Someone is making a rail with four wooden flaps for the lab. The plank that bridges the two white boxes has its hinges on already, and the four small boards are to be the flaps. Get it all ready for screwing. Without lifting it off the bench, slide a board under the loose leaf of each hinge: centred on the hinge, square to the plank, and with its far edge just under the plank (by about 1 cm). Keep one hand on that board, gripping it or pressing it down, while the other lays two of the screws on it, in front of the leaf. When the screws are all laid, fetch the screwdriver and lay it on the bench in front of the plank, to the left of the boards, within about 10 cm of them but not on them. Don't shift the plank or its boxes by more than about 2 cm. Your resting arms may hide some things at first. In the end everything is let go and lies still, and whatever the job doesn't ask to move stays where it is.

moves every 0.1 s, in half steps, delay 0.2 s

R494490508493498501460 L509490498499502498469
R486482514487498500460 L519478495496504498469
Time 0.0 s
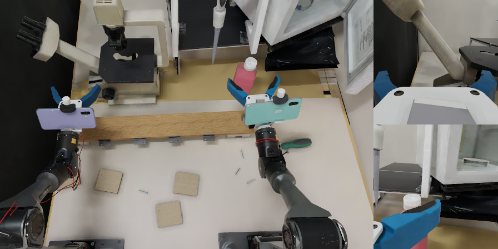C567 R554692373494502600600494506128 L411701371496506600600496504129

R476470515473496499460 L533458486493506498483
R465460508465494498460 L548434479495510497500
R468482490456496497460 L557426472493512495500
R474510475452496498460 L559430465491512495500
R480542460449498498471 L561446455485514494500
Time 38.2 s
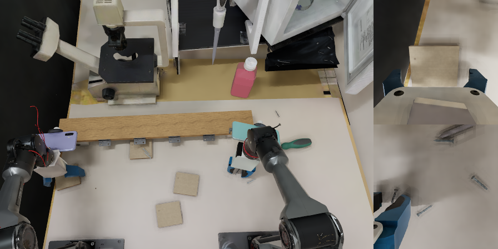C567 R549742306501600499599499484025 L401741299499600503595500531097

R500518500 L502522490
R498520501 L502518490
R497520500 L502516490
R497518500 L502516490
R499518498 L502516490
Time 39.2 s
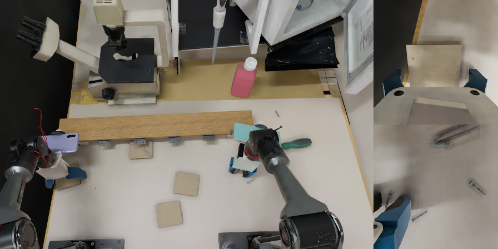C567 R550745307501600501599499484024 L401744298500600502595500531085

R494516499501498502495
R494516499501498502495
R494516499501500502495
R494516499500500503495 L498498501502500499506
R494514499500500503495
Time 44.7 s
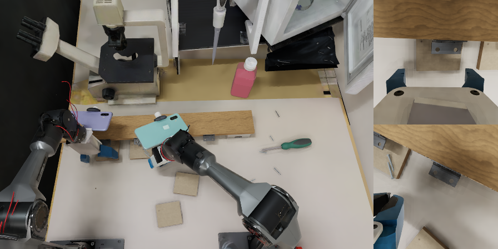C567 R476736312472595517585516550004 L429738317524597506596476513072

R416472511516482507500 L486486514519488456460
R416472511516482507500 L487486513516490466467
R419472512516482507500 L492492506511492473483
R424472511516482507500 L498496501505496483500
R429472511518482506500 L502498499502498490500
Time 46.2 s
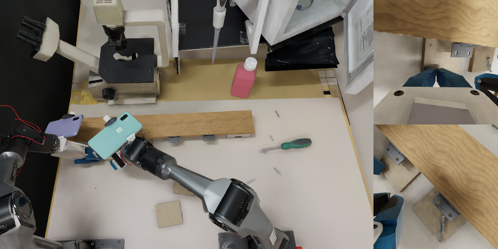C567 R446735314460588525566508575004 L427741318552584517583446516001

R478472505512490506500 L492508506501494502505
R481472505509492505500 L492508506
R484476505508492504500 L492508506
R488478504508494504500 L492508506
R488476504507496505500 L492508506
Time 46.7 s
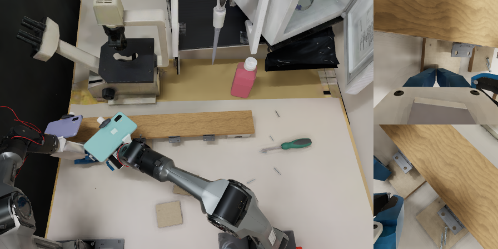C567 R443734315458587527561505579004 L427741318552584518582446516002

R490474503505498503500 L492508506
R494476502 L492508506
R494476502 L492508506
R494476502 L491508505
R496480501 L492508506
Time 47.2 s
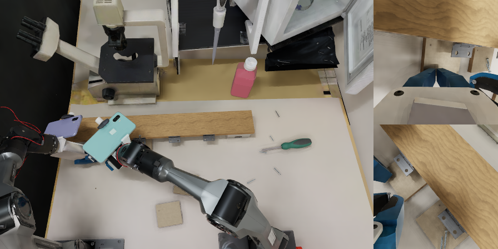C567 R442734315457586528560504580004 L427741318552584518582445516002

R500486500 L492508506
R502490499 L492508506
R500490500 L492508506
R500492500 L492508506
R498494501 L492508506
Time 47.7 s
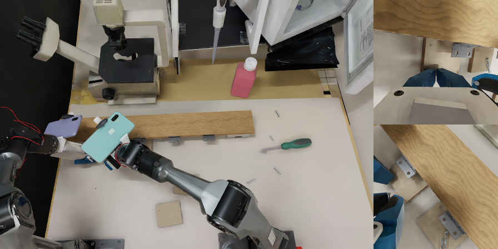C567 R442732315456585529560504580004 L427741318552584518582445516002

L493508504
L492508506
L492508506
L492508506
R498508504 L492508506
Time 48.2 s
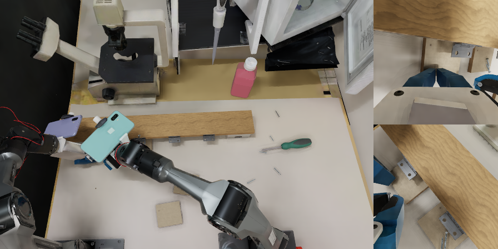C567 R441731315456585529560504580004 L427741318552583518582445516002

R496514508500498497500 L492508506
R491524518501498494500 L491508505
R489534522501498492500 L492508506
R494536515501498492500 L492508506
R499536514501498492500 L492508506
R497532513501500492500 L494508505
R496528511501500494500 L492508506
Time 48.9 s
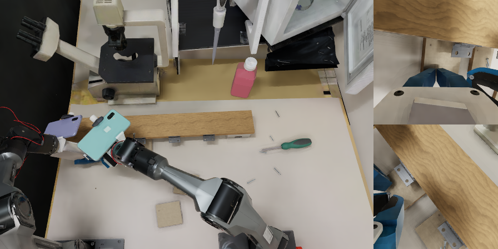C567 R439734318458586529559502580004 L427741318552583518582445516002

R498528510 L492508506
R498530507 L492508506
R497530505 L491508505
R495522507 L492508506
R495518507 L492508506
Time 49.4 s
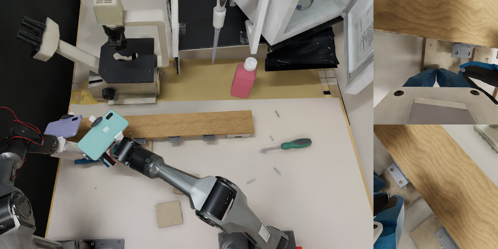C567 R438738319460587529559500581004 L427741318552583518582445516002

R495518507 L491508505
R495516507 L492508506
R497514505 L492508506
R498514504 L492508506
R500514503 L493508504
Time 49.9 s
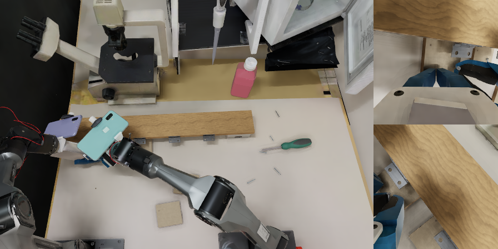C567 R438739319460587529559500581004 L427741318552583518582445516002

R501512504502500499514 L493508504
R500512503502500499506 L492508506
R501510502 L492508506
R502508499 L492508506
R502504499 L491508505
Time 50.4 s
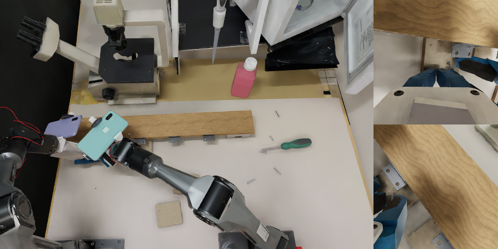C567 R438740320460587530559499581010 L428741318552583518582445516002

L491508505
L492508506
L492508506
L491508505
L492508506
L492508506
L491508505
L491508505
L492508506
L491508505
R507492496 L492508506
R512484493 L492508506
R534480488499496496500 L491508505
R551472487501492494500 L492508506
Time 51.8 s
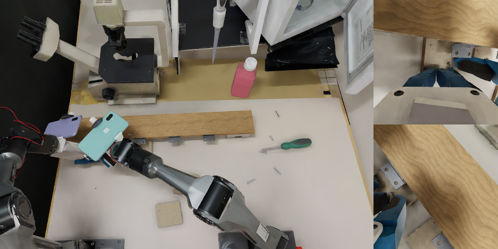C567 R438741320460587530559499581010 L428741318552583518582445516002

R567474487501486492500 L492508506
R578482491502484490500 L492508506
R582490490501482489500 L491508505
R584492489503482487500 L492508506
R579490490502482490500 L492508506
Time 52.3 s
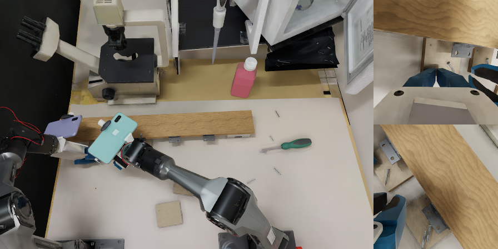C567 R452739317465590527552495585010 L428741318552583518582445517002

R578490491502482490500 L491508505
R578490491504482492500 L492508506
R578490491504480492500 L492508506
R576490489501480492500 L492508506
R576492492501480492500 L491508505
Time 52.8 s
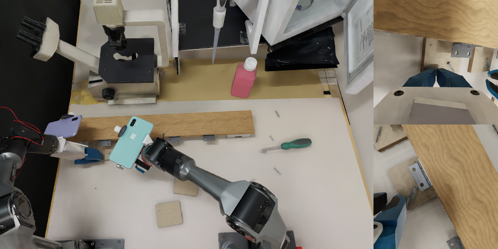C567 R470739315470592524540489591010 L428741318552583518582445517002

R579492490501480492500 L491508505
R584496486501480489500 L492508506
R584496483500480490500 L492508506
R583496484498480488500 L491508505
R583496484498480488500 L491508505
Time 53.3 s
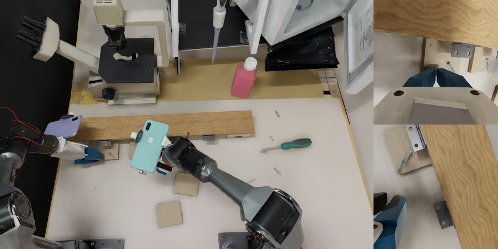C567 R487738313473594521527486595010 L428741318552583518582445517002

R583496484498480488500 L492508506
R584496483500480490500 L492508506
R584498483500480490500 L492508506
R584498483497480490500 L492508506
R583498481497480490500 L491508505
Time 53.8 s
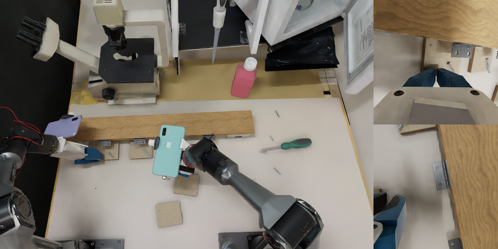C567 R505738311478596518513484598010 L428741318552583518582445517002

R583498481497478490500 L491508505
R583498481497478490500 L492508506
R583498481497478490500 L492508506
R583498481497478490500 L492508506
R583498481497478490500 L491508505
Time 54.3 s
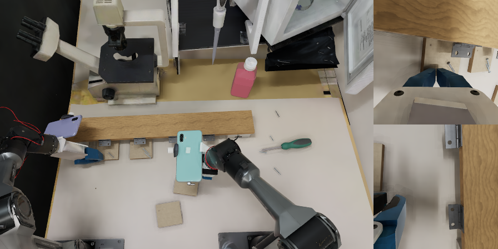C567 R522739309483597515499485599010 L428741318552583518582445517002

R582498480495478491500 L491508505
R582498480495478491500 L492508506
R582498480495478491500 L492508506
R580498481495478491509 L491508505
R583500481495478491509 L491508505
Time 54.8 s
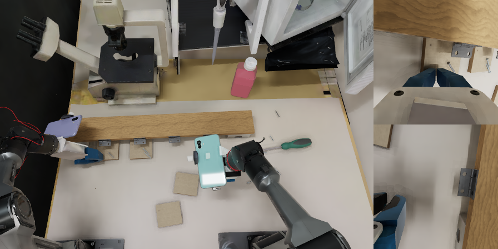C567 R540739307488599512484486598010 L428741318552583518582445517002

R580500481494476489500 L492508506
R576498482494476489500 L494508505
R551496487496482493500 L491508505
R544496487496482493500 L491508505
R541498487495482494500 L492508506
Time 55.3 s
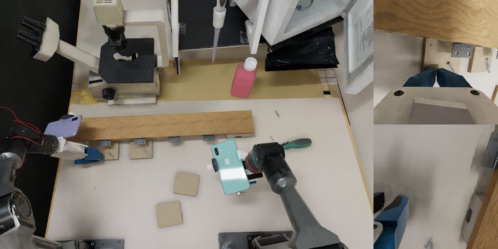C567 R555739305492599508471490595018 L428741318552583518582445517002

R534498488495486494500 L491508505
R531498490495484494500 L491508505
R528498490495484494500 L492508506
R525498490495486494500 L491508505
R522498489495486494500 L491508505
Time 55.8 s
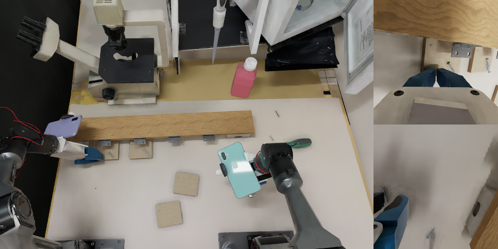C567 R561739304495600506462493592018 L428741318552583518582445517002

R521498491495488494500 L492508506
R521498491493486495500 L491508505
R518498490495488497500 L491508505
R516498492495490497500 L492508506
R515498493495490497500 L493508504
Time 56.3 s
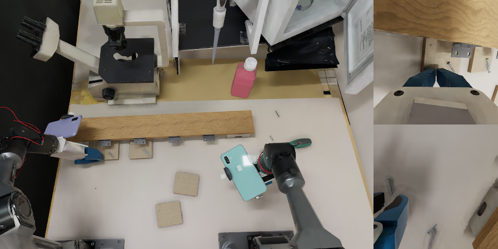C567 R565739304498600504455496589018 L428741318552583518582445517002

R511498494496494498500 L492508506
R506500495496496498500 L492508506
R505500496 L491508505
R502498496 L491508505
R502498496 L491508505
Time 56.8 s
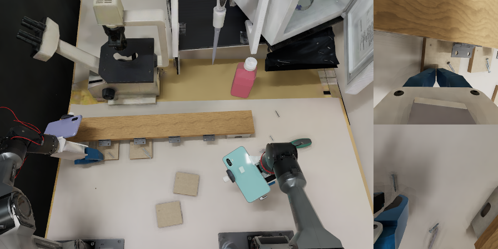C567 R567739303500600503452497588018 L428741318552583518582445517002

R502498496 L491508505
L492508506
L492508506
L491508505
L492508506
L492508506
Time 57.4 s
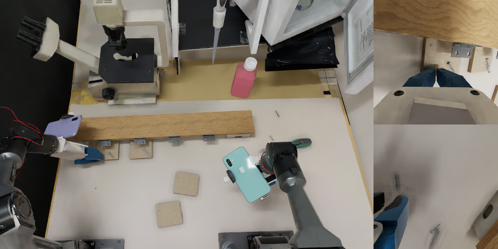C567 R567739303500600502452498587018 L428741318552583518582445517002

L491508505
R493504498 L491508505
R486508496 L491508505
R477516493500504500500 L494508505
R470524488500508500500 L492508506
R475530492501508502500 L491508505
R482532497501508502500 L492508506
R489532499 L492508506
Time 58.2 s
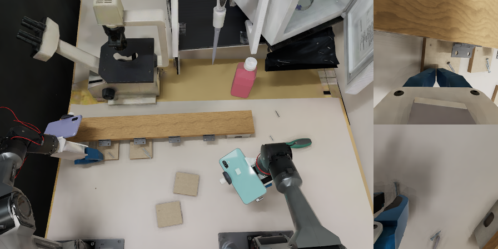C567 R563741301500600500453500588018 L428741318552583518582445517002

R490532500 L491508505
R493526501 L491508505
R493520501 L492508506
R495516497 L492508506
R495516497 L491508505
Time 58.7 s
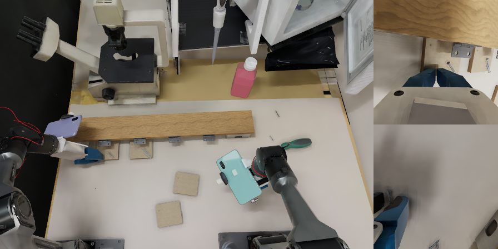C567 R563745301500600501454499589018 L428741318552583518582445517002

R495516497500500500495 L491508505
R495516497500500500495 L492508506
R493516498501502502495 L492508506
R495516497501502502495 L491508505
R495516497501502502495 L491508505
R495516497501502502495 L492508506
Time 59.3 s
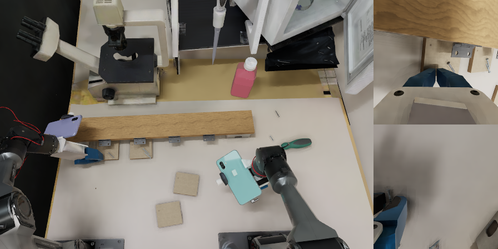C567 R563745301501600501454499589011 L428741318552583518582445517002

R494514499501500502495 L492508506
R494514499501500502495 L491508505
R494514499 L491508505
R494514499 L492508506
R494514499 L492508506
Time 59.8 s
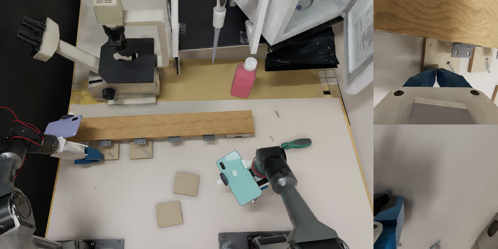C567 R563745301501600501454499589003 L428741318552583518582445517002

R494494499501502502508 L491508505
R493476498 L491508505
R495466497 L491508505
R494456499 L492508506
R494466499 L492508506
R494478499 L491508505
R494486499 L491508505
R494488499 L491508505
R494488499 L491508505
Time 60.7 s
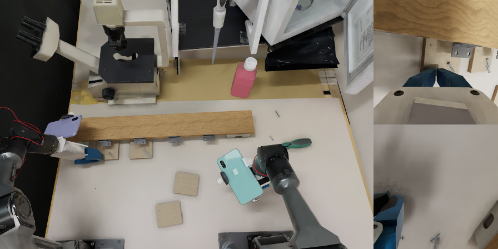C567 R563741301501600501454499589003 L428741318552583518582445517002

R496492501 L492508506
R496496501 L492508506
L491508505
L491508505
L491508505
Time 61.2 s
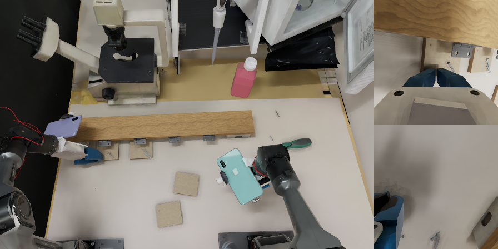C567 R562740301500600502455498589003 L428741318552583518582445517002

L492508506
R488500502500502503500 L494508505
R477500503501504504500 L491508505
R451498506502510506500 L491508505
R431498510503514510500 L492508506
R418500513504518512500 L491508505
R413502514503520513500 L491508505
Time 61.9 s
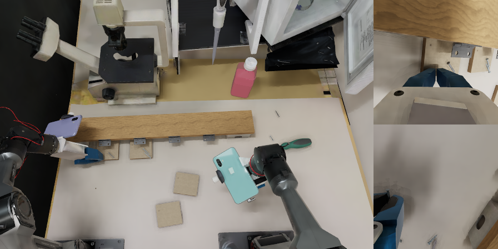C567 R556739301497600503458496591003 L428741318552583518582445517002

R412504515503520513500 L492508506
R411502518503520513500 L493508504
R411502518503520513500 L491508505
R411502518503522513500 L492508506
R411502518503522513500 L491508505
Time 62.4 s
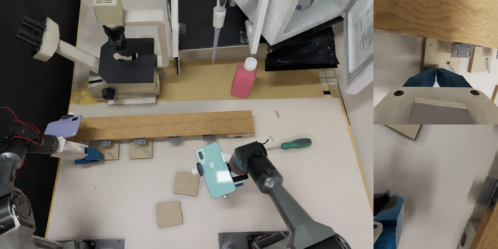C567 R538738303489599506470491595003 L428741318552583518582445517002

R411504518503520513500 L491508505
R411504518503520513500 L492508506
R411502518503520513500 L492508506
R411502518501520514500 L493508504
R411502518501520514500 L491508505
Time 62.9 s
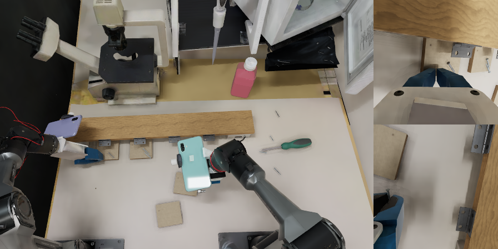C567 R520738306482598510484487598003 L428741318552583518582445517002

R409502518501520514500 L492508506
R409502518501520514500 L491508505
R409502518501520514500 L491508505
R410502516501520514500 L492508506
R410502516500520516500 L491508505
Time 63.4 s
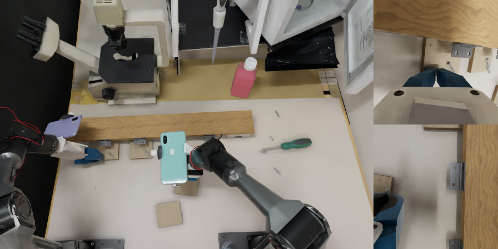C567 R502737308475596514499485599003 L428741318552583518582445517002

R411502518500518516500 L491508505
R410502519500518516500 L491508505
R410502519500518516500 L491508505
R409502518500518516500 L492508506
R409502518500518516500 L492508506
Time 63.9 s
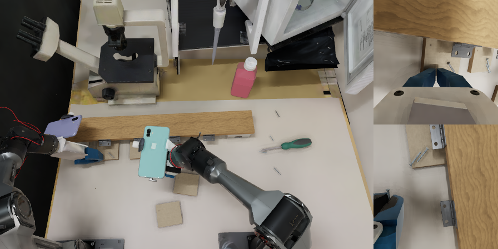C567 R484737311467593517513486598003 L428741318552583518582445517002

R410502519500518516500 L491508505
R411502521500518516500 L491508505
R411500521500518516500 L491508505
R411500521501518514500 L491508505
R411500521501518514500 L491508505
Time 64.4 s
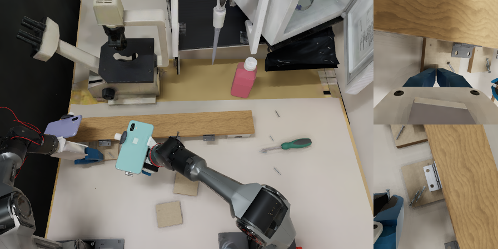C567 R465736313460589520527490596003 L428741318552583518582445517002

R412500522500516516500 L491508505
R415500523500516516500 L492508506
R422502522500516516500 L492508506
R446502516500512510500 L491508505
R453502515499510511500 L491508505
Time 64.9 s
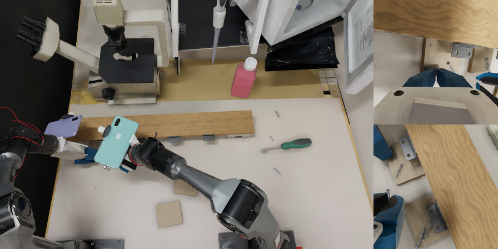C567 R448736315454586524539495592003 L428741318552583518582445517002

R459502516500510513500 L491508505
R463502515502510512500 L491508505
R466506512500508510500 L491508505
R469508512501506507500 L491508505
R475508513502504506500 L493508504
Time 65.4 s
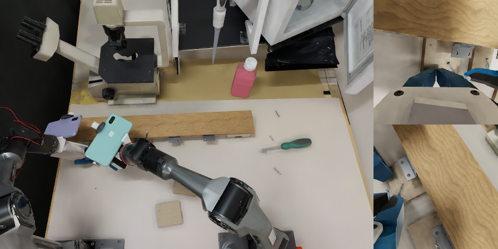C567 R440737317451583526545499589003 L428741318552583518582445517002

R480510514502504506500 L491508505
R485514513 L491508505
R486516514 L491508505
R489514512 L491508505
R492514509 L491508505
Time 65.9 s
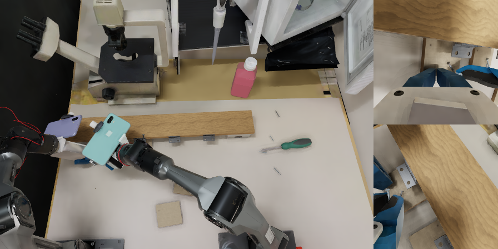C567 R437739318449582527547500588003 L428741318552583518582445517002

R492512509 L491508505
R490508510 L491508505
R494506508 L491508505
R495506507 L491508505
R495504507 L491508505
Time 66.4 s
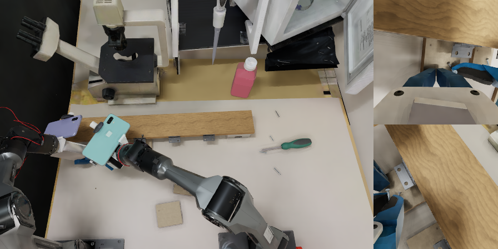C567 R437740318449582527547500588003 L428741318552583518582445517002

R495504507503500500514 L491508505
R497504505503500500506 L491508505
R498504504 L491508505
L491508505
L491508505
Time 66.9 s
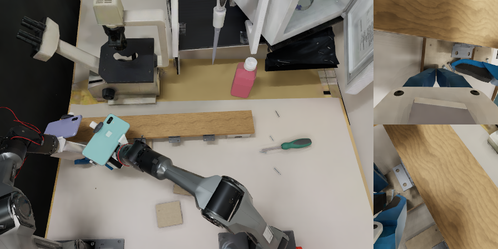C567 R436741319449581528548500588009 L428741318552583518582445517002

L491508505
L491508505
L491508505
L491508505
L491508505
L491508505
L491508505
L491508505
L493508504
L491508505
R507492496502494496500 L491508505
R513484494504488492500 L491508505
R534480485510476484500 L491488508502498506500
R550472480514468479500 L489470509502498509500
R566474477517462476500 L486458511502500512500
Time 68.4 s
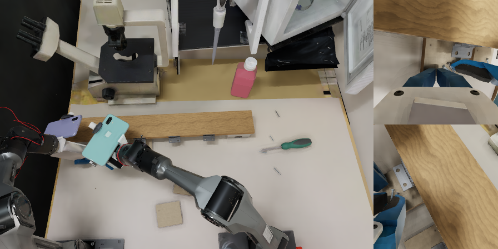C567 R438741318451583527543496590009 L428741318552583518582445517002

R575482475518458475500 L483448517503500516500
R582492474517456473500 L494448508503502516500
R585498475516456472500 L500454497500504516500
R585498475516456472500 L505464491500504513500
R586496476515456475500 L506472488500502510500
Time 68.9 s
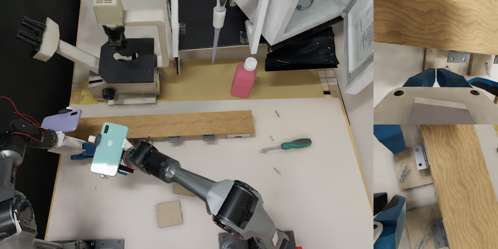C567 R451738313457588523514482597009 L425736320543588518587454517002

R588494478514454476500 L504478492502502506500
R588494478514454476500 L503482495
R588496478511454476500 L502486496
R586496476511454476500 L502486496
R588498478511454476500 L502486496
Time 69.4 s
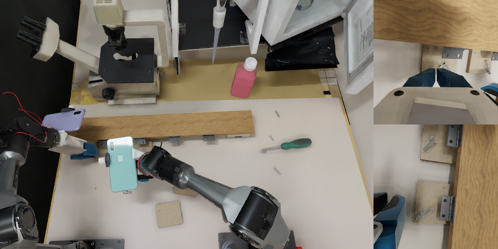C567 R467737307465592519480473594009 L426734319540590518589457516002

R588498478509452477500 L502486496
R588498478508452475500 L502488496
R589498476507452477500 L502492496
R589498476507452477540 L502496499
R589498476505450478540
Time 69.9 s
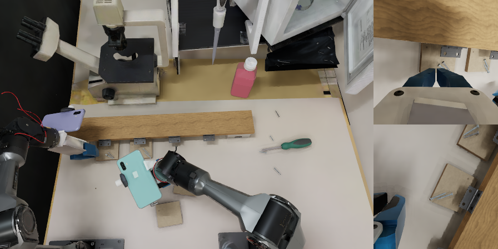C567 R483737303474596514447474581009 L426732319540590518589457516002

R585498477505450478540
R578498478504452479540
R555498486503466485540
R548498486500466484524
R545498489500462484508
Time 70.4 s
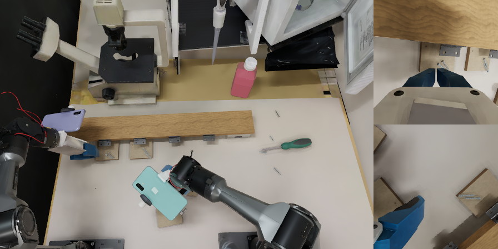C567 R497737298483598510421480559089 L426732319540590518589457516002

R538498490500468487500
R538498490499466486500
R538498490499466486500
R535496492500468487500
R532496492500470487500
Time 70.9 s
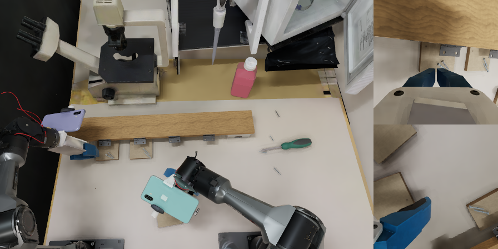C567 R502737297488599507409486540097 L426732319540590518589457516002

R531498493498472488500
R531498490497470487500
R526498491497476490500
R525498493498478491500
R522496495498480491500
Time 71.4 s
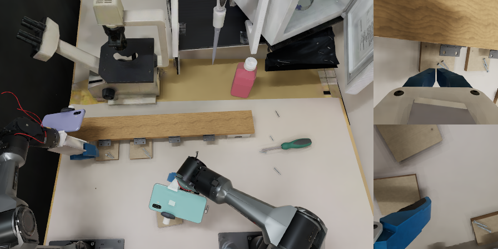C567 R505737296493600504403492522097 L426732319540590518589457516002

R520496496499486493500
R517496496499492496500
R513496497
R512496498
R513498497
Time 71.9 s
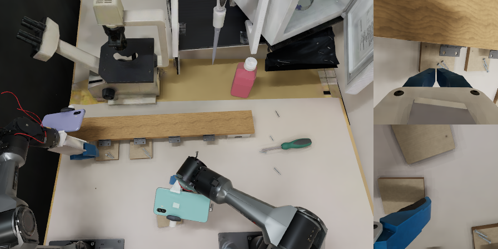C567 R507736296495600504401495514097 L426732319540590518589457516002

R512498498
R510498497
R507498496
R504498499
hold
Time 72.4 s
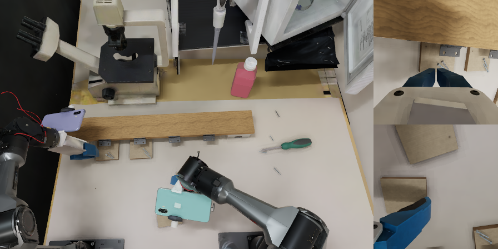C567 R508736295496600503401495513097 L426732319540590518589457516002

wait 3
R494504499
R490510498499500498500
R482518494
R475524492497500497500
R475520495
R476518499499500498500
